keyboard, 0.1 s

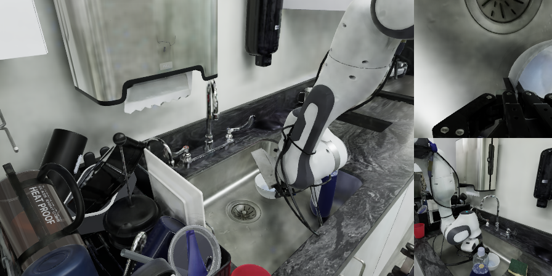R 230 607 739, -6 97 25, -23 -26 94, 6. Camera 668, -1 47 88, 100 2 0

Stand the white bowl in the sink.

> f2 x6
